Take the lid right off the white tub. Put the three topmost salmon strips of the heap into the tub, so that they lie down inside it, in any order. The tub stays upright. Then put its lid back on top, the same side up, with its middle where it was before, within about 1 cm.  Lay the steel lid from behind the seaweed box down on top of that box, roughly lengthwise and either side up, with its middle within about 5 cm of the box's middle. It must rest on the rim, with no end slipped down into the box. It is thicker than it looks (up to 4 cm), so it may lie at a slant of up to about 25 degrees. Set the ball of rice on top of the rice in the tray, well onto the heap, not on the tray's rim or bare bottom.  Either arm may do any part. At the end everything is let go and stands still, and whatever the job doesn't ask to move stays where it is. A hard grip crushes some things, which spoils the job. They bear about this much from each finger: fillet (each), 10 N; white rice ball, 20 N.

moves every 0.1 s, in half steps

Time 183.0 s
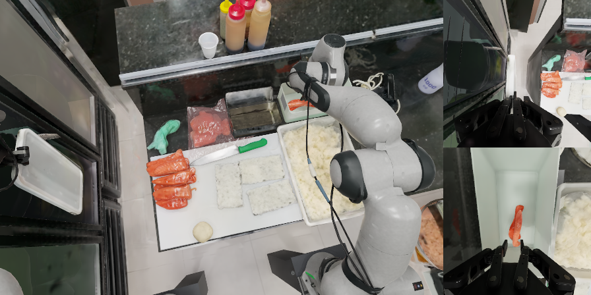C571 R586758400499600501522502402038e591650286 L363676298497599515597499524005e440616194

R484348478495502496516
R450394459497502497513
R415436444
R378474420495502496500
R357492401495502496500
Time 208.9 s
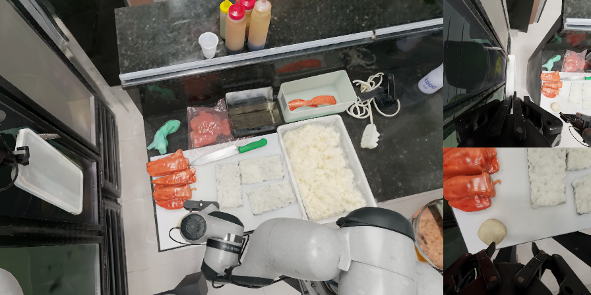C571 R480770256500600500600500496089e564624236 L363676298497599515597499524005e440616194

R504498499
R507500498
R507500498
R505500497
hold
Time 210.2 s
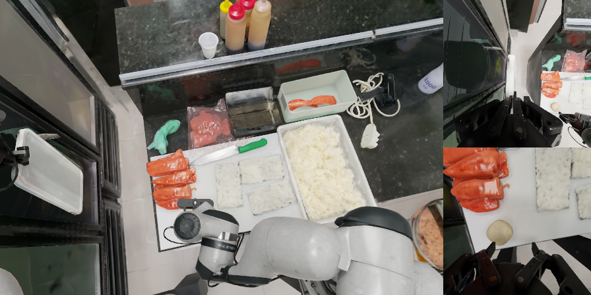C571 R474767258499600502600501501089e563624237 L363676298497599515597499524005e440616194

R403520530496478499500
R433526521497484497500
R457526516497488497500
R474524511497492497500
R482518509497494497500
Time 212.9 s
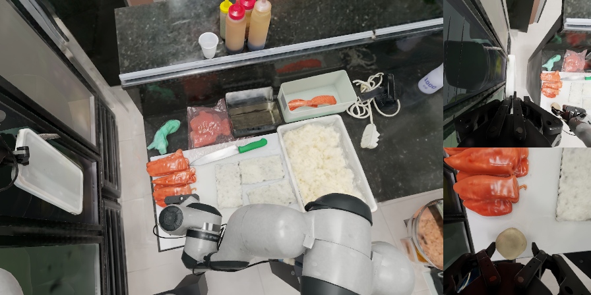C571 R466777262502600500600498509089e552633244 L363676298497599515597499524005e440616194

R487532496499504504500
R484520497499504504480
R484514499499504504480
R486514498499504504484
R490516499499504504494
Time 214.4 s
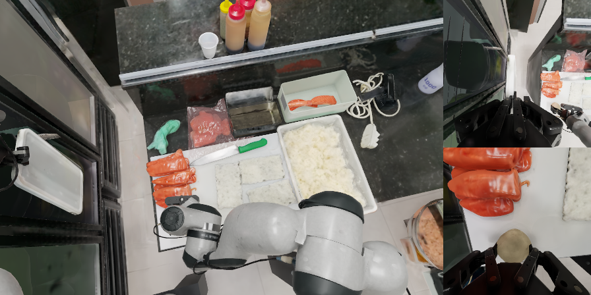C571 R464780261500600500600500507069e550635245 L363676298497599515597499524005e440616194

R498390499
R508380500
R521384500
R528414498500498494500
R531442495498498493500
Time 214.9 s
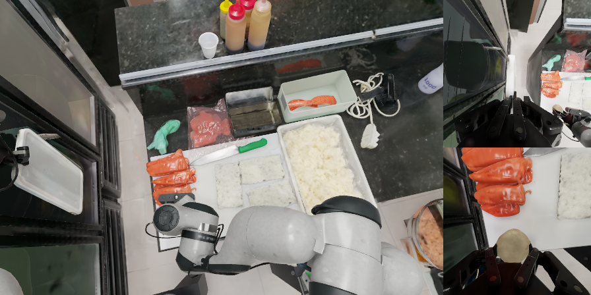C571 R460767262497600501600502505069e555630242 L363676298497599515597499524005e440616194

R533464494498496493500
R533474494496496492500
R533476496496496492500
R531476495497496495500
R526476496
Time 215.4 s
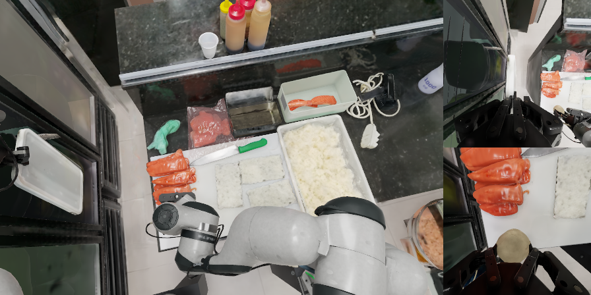C571 R462765261499600500600501506069e557629241 L363676298497599515597499524005e440616194

R520478496
R514486496
R507494498
hold
R497506501
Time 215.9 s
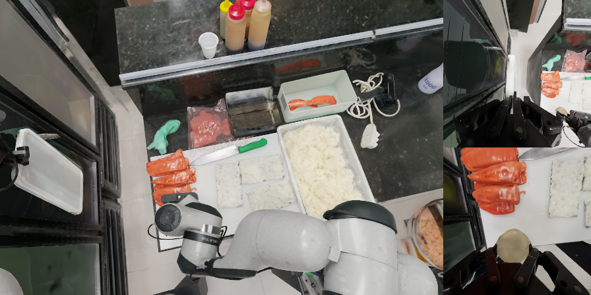C571 R464762261500600500600500507069e560627239 L363676298497599515597499524005e440616194

R496506501
R493504502
R493504502
R493504502
R493504502
R493504502
R493504502
R505500506
R515496511
R550482526
R585470537
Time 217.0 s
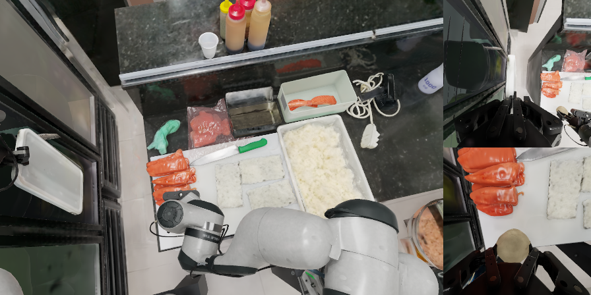C571 R466762262501600499600500507069e560627240 L363676298497599515597499524005e440616194

R626452552
R657434559
R676424561
R686420562
R693422560506500500500 L513502506501500496496
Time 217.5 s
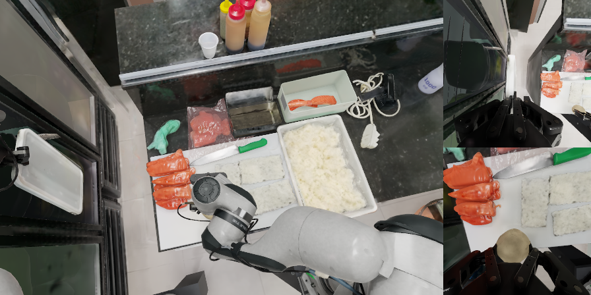C571 R492753276500600498600500507069e577619231 L363676298497599515597499524005e440616194

R693424558 L523504513504498493495
R694432556 L559508533507498483495
R690440555 L592514554513498473496
R688454554 L632520575516496461495
R686464554502498501500 L655524588521496454495
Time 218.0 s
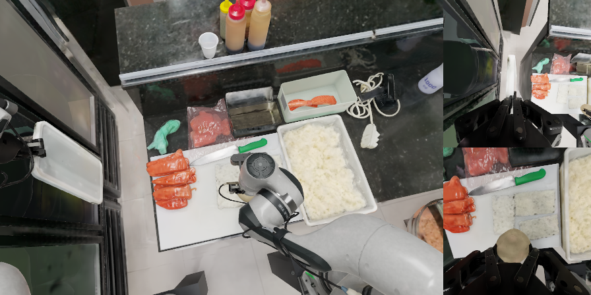C571 R525744291500600499600500507069e594615217 L376677306509598520596486524005e440616194

R685480553502496501500 L666528593520496450495
R684492555503494499500 L667530596520494448496
R684506555501492498500 L663534595522494450495
R681514556501492498500 L660538598522492450495
R676522559501492498500 L659542595521490452495
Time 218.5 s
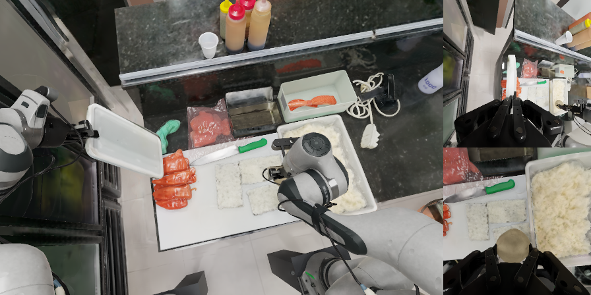C571 R559744304499600498600501509069e603615213 L409682322539587531587454520005e442616197

R673528562503492499500e505500516 L659544594521490454495
R668532567504490499500e498498533 L659548589518490455495
R667538571503490497500 L657550587517490457495
R651548566501492496500 L655556582517490459495
R635554565502492494500 L651560579516490461495
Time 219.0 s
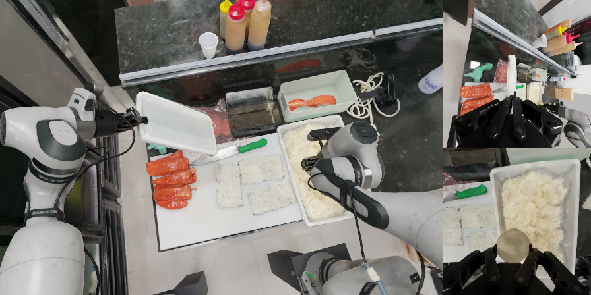C571 R590749314498600500599502513069e603615218 L442690337560569539569430517005e443618202

R598564556502494494500 L650564576516490461495
R568572544500494494500 L648566575516490463495
R539578531500496494500 L648568575514490462495
R520582523 L646568577513490464495
R509574518 L645570579513490464495
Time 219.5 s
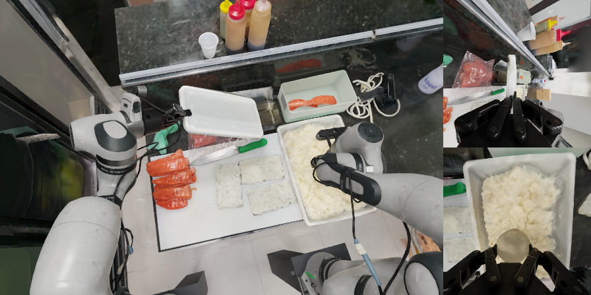C571 R600761319500600500599500515069e601616232 L474701349575549545549414512005e444621212

R506564514 L645570581513490466495
R502542513 L644570583512490468495
R500522515 L645568587511490470495
R497508516500498500517 L645568591510492474495
R495500515502498501517 L647568594510492476495
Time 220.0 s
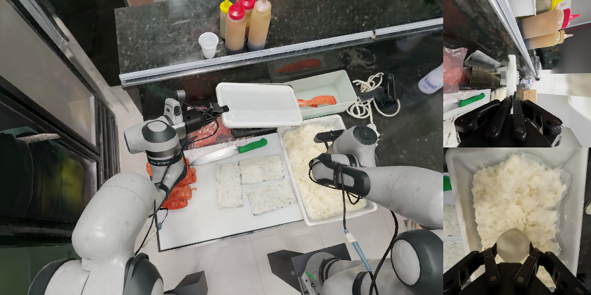C571 R601768319500600499599500515078e598617239 L505712359583529548530405507005e446629227

R494486513502498501514 L649570594508492481495
R495476509 L651572595505492483495
R496444505 L655572594504492487495
R499412502 L656572592503492490495
R510376522510498501460 L657574593502492492495
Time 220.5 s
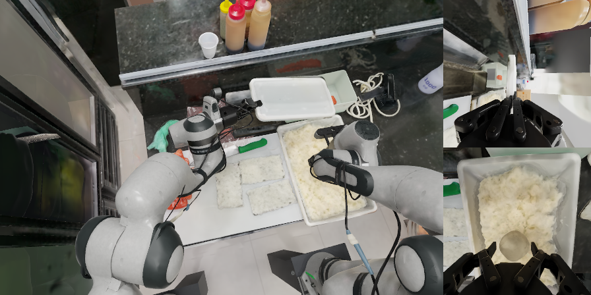C571 R601762323500600501599500517084e600617236 L537721370586519547520402504005e453645244

R521354540520500504460 L659574594502492492495
R537356570534498506460 L651576595504492495495
R551368591543496509460 L640578594502490494495
R558386608548492509460 L608578597501490496495
R561398622551492510460 L583578597499490497495
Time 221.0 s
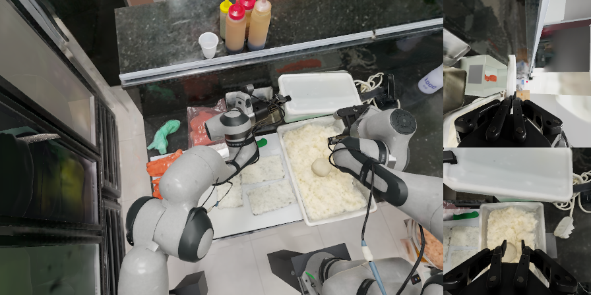C571 R606739338495597522598501519041e605615222 L563729379587515547516401502005e466665255

R550416614548492509460 L550570587500492500495
R540428607544492507470 L529564576499492502496
R525450581532492506480 L514548557499492502495
R516466562522494503491 L505536539499492504495
R511484539513496500500 L502526526499492504496
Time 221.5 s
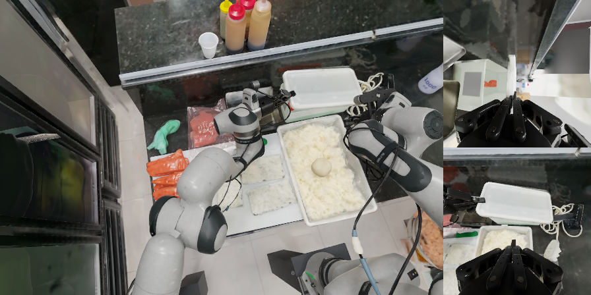C571 R614725356487587547597501523000e608615222 L571736389587513548514401502005e475684258

R505496525507498498500 L500522519498494506495
R504502514 L498522512498494506496
R503504509 L499524510496496505495
R503504509 L501524504496496505495
R503504509 L501518503
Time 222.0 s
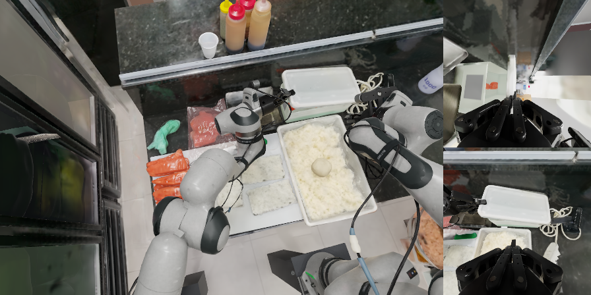C571 R615724357487587548597501524000e608616223 L571738391586515550515401503005e477687258

R502504507 L499510502
R503504505
L496498501
L496498499
hold
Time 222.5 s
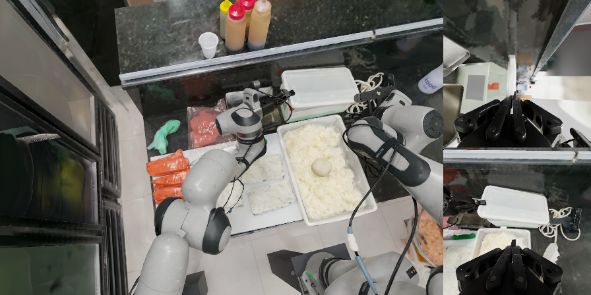C571 R615725358488587549597500524000e608616225 L571739391585516550516401503005e477688258

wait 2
L497508497501500496495
L495518494504500493495
L495532494506498487496
L496540492507498483496
L496540492508498481495
L495538494507500483495
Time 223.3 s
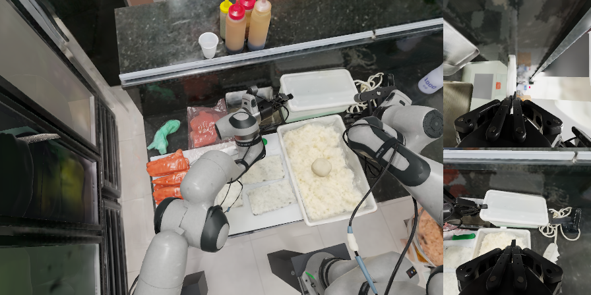C571 R615725358488587549597500524000e608616225 L570746390585511551511401503005e476691258

L494530498508500488495
L495522503507498490495
L497512503507498490495
L499504504507498492495
L499498504508498494495
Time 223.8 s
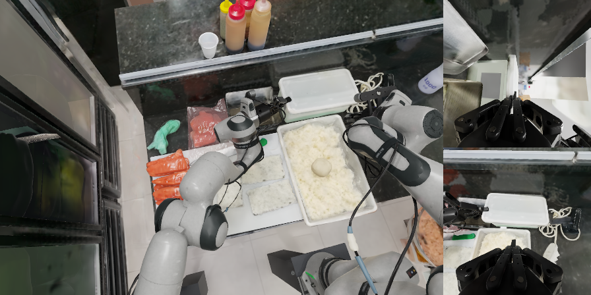C571 R615725358488587549597500524000e608616225 L570750390586509550509400503005e476695259

L499496504508498494495
L499496504506498494495
L499496504506498494495
L499494504506498494495
L499492502504500495495
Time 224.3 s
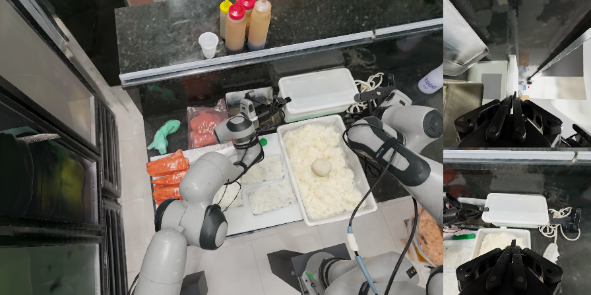C571 R615725358488587549597500524000e608616225 L570751390586507551507400501005e475696259

L499492502
L499492502
L502494501
hold
hold
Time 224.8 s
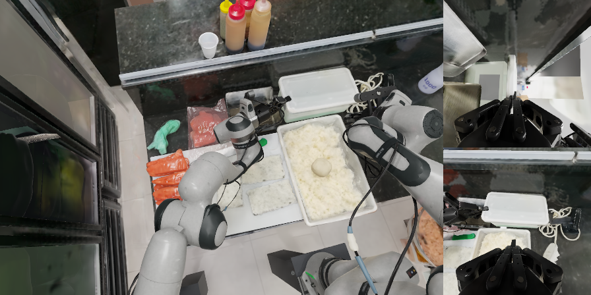C571 R615725358488587549597500524000e608616225 L569749390586505551506400500005e475697259

hold
hold
L501502498500500500515
L501502498500500500515
L501502498500500500515
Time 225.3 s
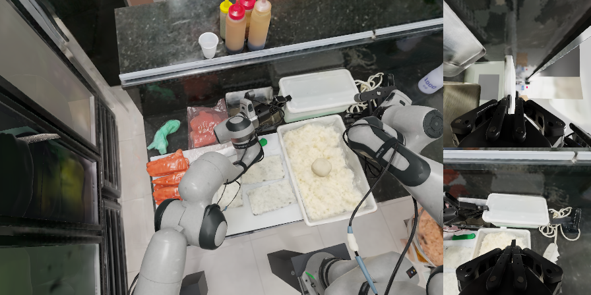C571 R615725358488586549597500524000e608616225 L570749390586504551505400500017e475697259

L501504498499500502505
hold
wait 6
L492504498
L485504495
L473502494
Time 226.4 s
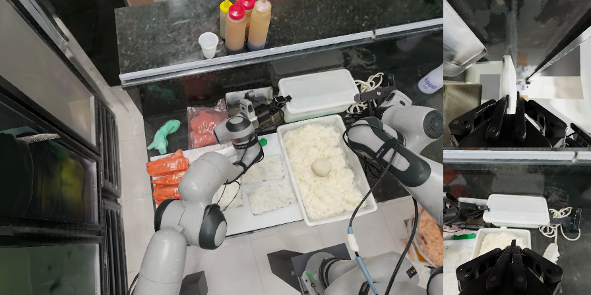C571 R615725358488586549597500524000e608616225 L569750390586505551506400500020e474696259

L463498493
L451494489
L444496485
L430476476
L419456471
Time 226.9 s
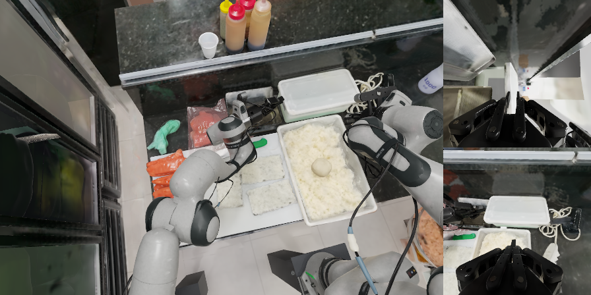C571 R615724358488586549597500524000e608616224 L562752390585505552506400500020e470693260

L394432450498502508500
L371414430495502515500
L354410402489502528500
L343410378487502536500
R496504513498500499500 L338420360484502545500
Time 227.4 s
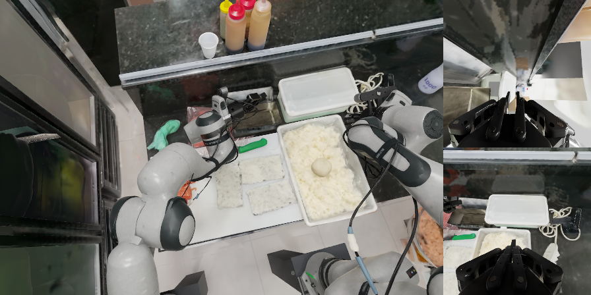C571 R615724358488586549597500524000e608616225 L538736385583513554515401500020e454665256

R494508527 L336432348482504551500
R483518568492500498500 L334438346480502552500
R474530609489500496500 L331438349478500552500
R470546658481500492500 L330436353478498550500
R467562693479500487500 L331434355478498550500
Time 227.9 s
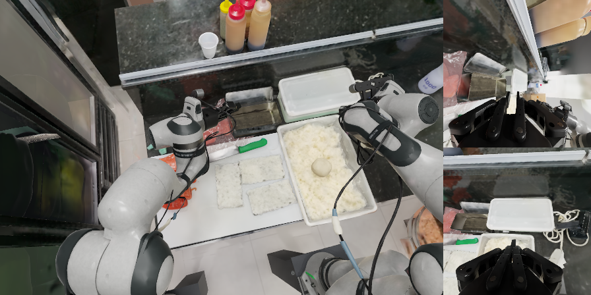C571 R611725365485587546597504524000e604616233 L513725367577537551540409506020e448637237

R467572714478500485500 L331432357481496548540
R464580723478500483500 L332432360481494548540
R468592695479500485500 L336430361483494549540
R477600667483502488500 L340430362483494547540
R491612617488504492500 L344430361484494545540
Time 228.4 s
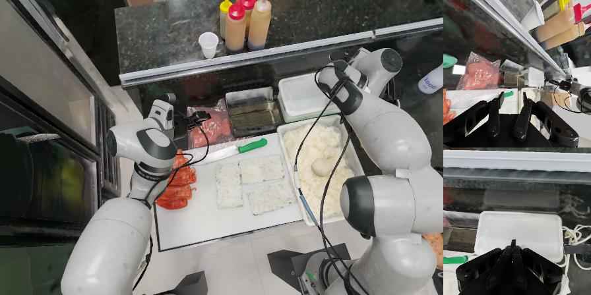C571 R603737398490593535596500527000e586631267 L480711346559565548568428513055e449619208

R499616577493506496500 L347430360484494545538
R502596547494506498500 L347432360484494545529
R503574532 L348430363484494545520
R501552530 L348430363484492543511
R500542527 L349432365484492543500
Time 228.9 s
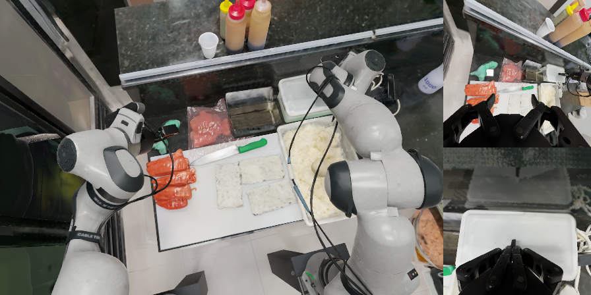C571 R603751403491595531597501525000e583641277 L452697326537582544586452517089e453615184

R499538525 L361438375485492541500
R499536523 L374444387486492538500
R499530523 L406460412489492528500
R499524523 L431472432491492522500
R499518523 L460488454492494512500
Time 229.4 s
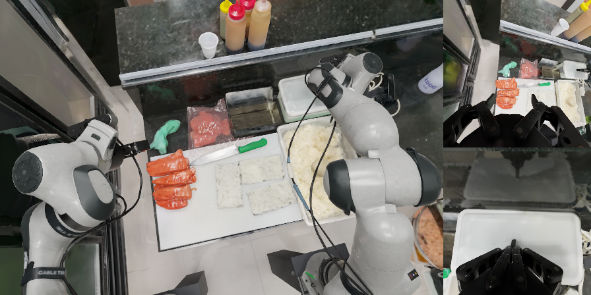C571 R603754403491594532597501525000e583642278 L433688311519589541594471520089e458616171

R500518521 L476496469493494508500
R500518521 L486500479492494504500
R501518517 L487500481493494502500
R500518513 L486500483495494503500
R500518506 L486498483495494503500
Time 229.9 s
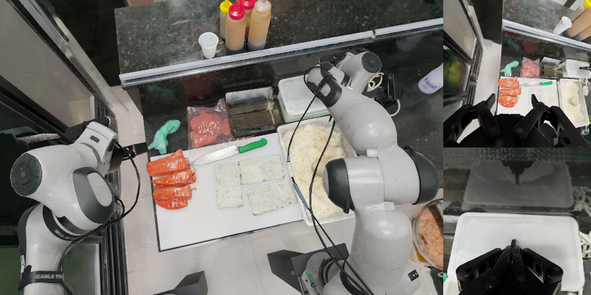C571 R603754406491594533597500524000e583644280 L432688309518590540594473521089e459616170

R501516503 L488496486495494503500
R501516498 L493496489
R502516494 L498496493
R500514492
R502514492
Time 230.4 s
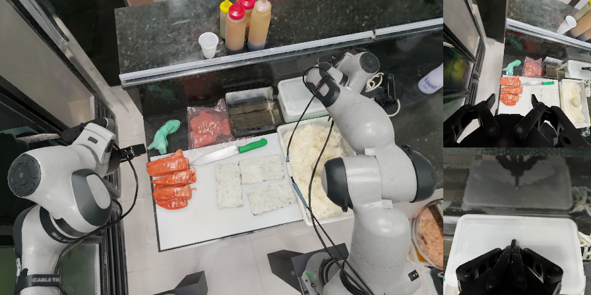C571 R603755406492594533597500524000e583645280 L431688307516591539594474523089e460616169

R502506492
R501506490
R501506490
R501506490
R501506490
R501506490
R501506490
R501506490
R501506490
R501506490
R501494490
R501482490
R489448488499488496540
R479414485502478492540
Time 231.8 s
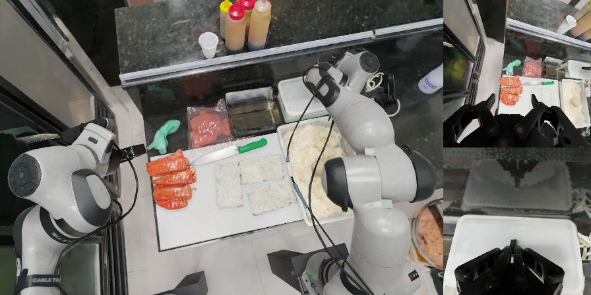C571 R603755407492594534596498526009e583644280 L431688307516591539594474523089e460616169

R462386480504462487539
R446364471505452485529
R450378466504456489519
R461400458500466492510
R483436455497478495500
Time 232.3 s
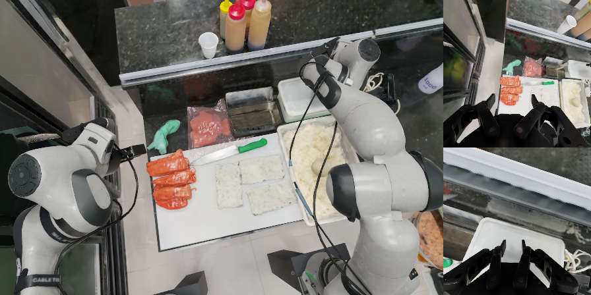C571 R595739409492593537587489547043e583639275 L431688307516591538594474524089e460616169

R495460456495488496500
R500474458494494498500
R499476462496496499500
R499474464
R498472466
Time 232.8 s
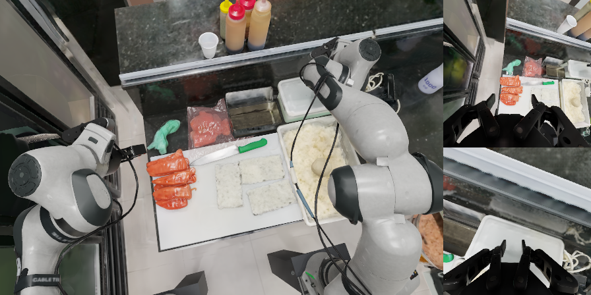C571 R595738407492593536586488550043e583638274 L431688307516591538594474524089e460616169

R499470470
R499472477
R498478485
R500490492
hold
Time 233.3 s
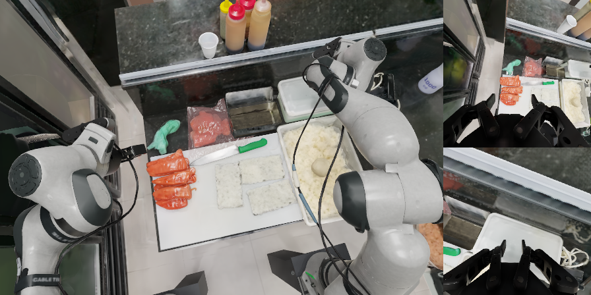C571 R595734403491593535585489551043e584634269 L431688307516591538594474523089e460616169

R501506504
R501506509
R501504511
R501504511
R501504511
R501504511
R501504511
R501502511
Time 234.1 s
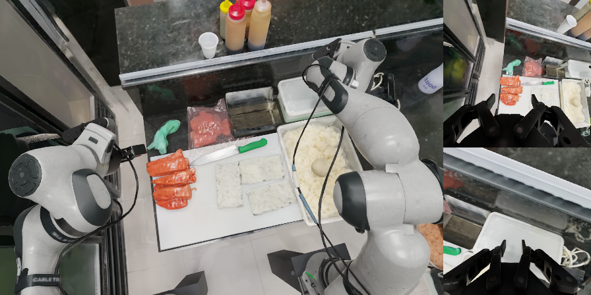C571 R595734402491593534585489551043e584633269 L431688307516591538594474523089e460616169

R501500511
R501498509
R502498507
R503498503
hold
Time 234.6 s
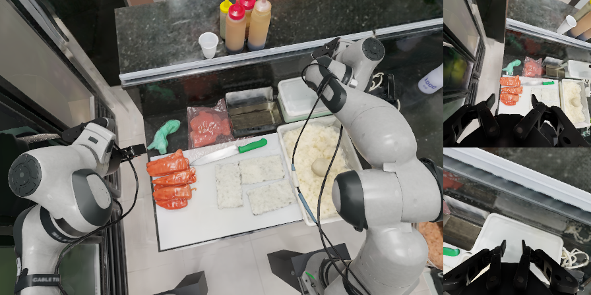C571 R595735403492593535585488551043e584634270 L431688307516591539594474523089e460616169

hold
hold
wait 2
R498504499498498499500e501502503
R490514499498490493500e503504505
R477530499498476485500e505506510
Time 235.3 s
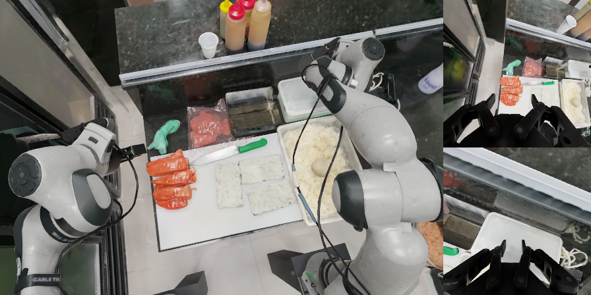C571 R595735403493594534584487553043e584635270 L431688307516591539594474523089e460616169

R460546500499462477500e508510515
R441558502501448471500e511514520
R424564502502434467500e514516521
R407562502504424466500e516516522
R390554503507416464500e521514521
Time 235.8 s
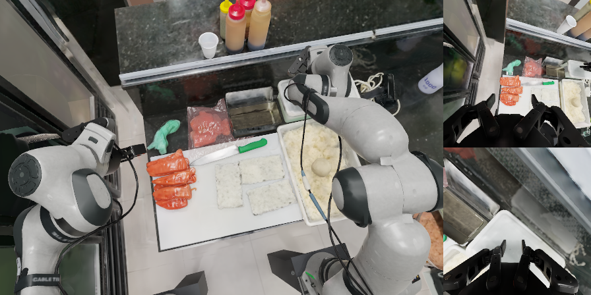C571 R582746404501594533556472578043e585637274 L431688308516591539594474523089e460616169

R376540501512412468500e524512518
R364526500515410473500e525510514
R361512496516414476500e526506510
R364500491517420480500e525504508
R378492487517428484500e524502505
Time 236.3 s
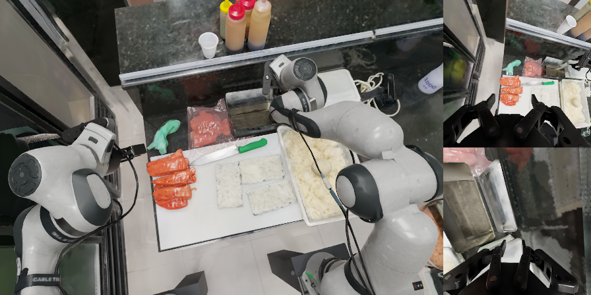C571 R556750405497591542505458591043e588640277 L431688308516591539594474523089e460616169

R400488486516442490500e522500503
R431488485511458493500e517496499
R462492488508474496500e513496498
R483496488503484497500
R491498489503488499500
